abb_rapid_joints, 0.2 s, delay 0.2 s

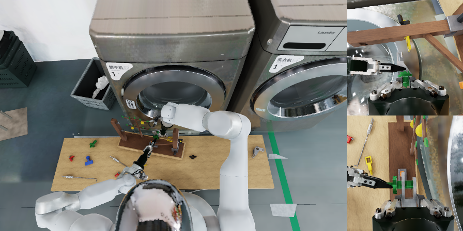R joints 50 86 -112 76 97 -33 -25, 531 44 346, 6 23 -97, 97 -25 0, 30. L joints 32 -36 54 -101 38 31 -29, 492 79 341, 86 -49 -9, -2 15 -99, 12. Camera 41 -41 1491, 47 1 -88, -3 -100 -2
T_ROB_R: MoveAbsJ [50.4,85.6,-111.5,76.0,96.9,-33.4,-24.8], vmax, fine, tool0;
T_ROB_R: g_MoveTo 29.9;
T_ROB_L: MoveAbsJ [32.1,-36.1,53.8,-101.1,37.9,31.1,-28.9], vmax, fine, tool0;
T_ROB_L: g_MoveTo 11.9;

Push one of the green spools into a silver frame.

T_ROB_R: MoveAbsJ [50.2,85.6,-111.0,76.6,97.4,-33.2,-25.5], vmax, fine, tool0;
T_ROB_R: g_MoveTo 0.0;
T_ROB_L: MoveAbsJ [34.4,-37.5,49.9,-99.3,40.2,30.1,-28.5], vmax, fine, tool0;
T_ROB_L: g_MoveTo 0.0;
